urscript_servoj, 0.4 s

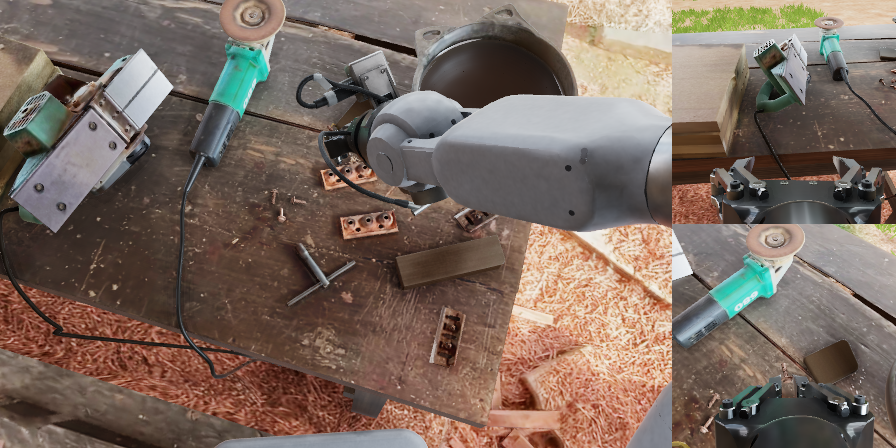R joints -105 -69 59 106 147 -12 16, 577 -61 107, 53 24 -81, 43 -90 1, 12. L joints 136 -50 -110 -123 -55 31 49, 300 442 145, 75 -31 -59, -40 -92 -1, 88. Camera 112 -33 861, 40 -2 -92, -6 -100 0
servoj([-1.8326, -1.1982, 1.0365, 1.8558, 2.5701, -0.2023, 0.2782]) # right
rq_move(219) # right
servoj([2.3718, -0.8700, -1.9197, -2.1474, -0.9521, 0.5457, 0.8487]) # left
rq_move(0) # left

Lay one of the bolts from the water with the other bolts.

servoj([-2.0493, -1.3400, 1.1096, 1.7411, 2.5644, -0.2140, 0.2984]) # right
rq_move(255) # right
